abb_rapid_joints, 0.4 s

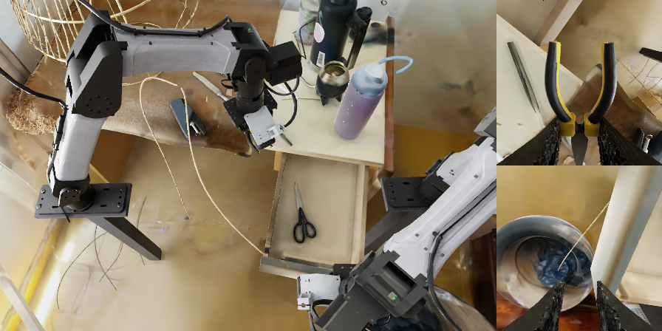R joints 134 106 66 -48 2 46, -223 -164 26, 1 4 -100, 100 -4 0, 33. L joints -69 124 103 -68 0 83, 155 8 71, 1 -1 -100, -46 89 -1, 34. Camera -280 5 748, 44 1 -90, -1 -100 -2
T_ROB_R: MoveAbsJ [134.2,106.2,65.9,-48.1,1.8,45.7], vmax, fine, tool0;
T_ROB_R: g_MoveTo 32.7;
T_ROB_L: MoveAbsJ [-68.8,124.2,103.0,-67.6,-0.3,83.1], vmax, fine, tool0;
T_ROB_L: g_MoveTo 33.8;

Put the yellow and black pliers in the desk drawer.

T_ROB_R: g_MoveTo 33.9;
T_ROB_L: MoveAbsJ [-76.9,129.9,108.7,-63.1,-0.5,77.0], vmax, fine, tool0;
T_ROB_L: g_MoveTo 0.0;
